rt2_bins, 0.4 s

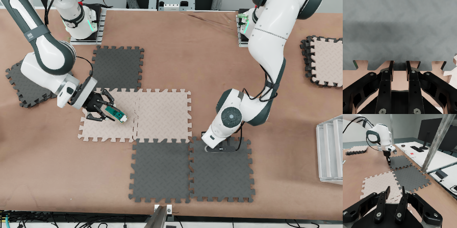R 604 -203 237, 32 73 -60, 92 -40 0, 42. L 651 238 35, -1 1 -100, 2 -100 -1, 26. Camera 872 45 1041, -32 -2 -95, -2 100 -1

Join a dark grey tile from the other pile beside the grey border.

0 128 128 128 128 128 128 132 128 128 123 128 127 128 255
